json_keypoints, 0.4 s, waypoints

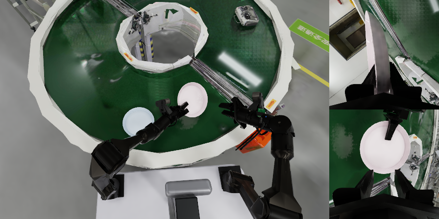R 292 -232 255, 57 52 -64, 46 44 77, 35. L 374 -92 139, 68 -68 -27, 26 56 -79, 12. Camera 25 31 921, 38 -2 -93, -5 -100 0
{"right": {"points": [223.7, -294.2, 331.4, 279.1, -244.3, 233.5, 304.6, -220.1, 275.7]}, "left": {"points": [292.5, -9.4, 171.2, 378.1, -82.5, 126.6, 369.8, -100.6, 152.1]}}

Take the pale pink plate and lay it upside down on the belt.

{"right": {"points": [223.7, -294.3, 331.4, 279.0, -244.3, 233.4, 304.7, -220.0, 275.8]}, "left": {"points": [289.5, -12.3, 170.3, 380.8, -84.5, 139.3, 366.5, -99.1, 138.1]}}
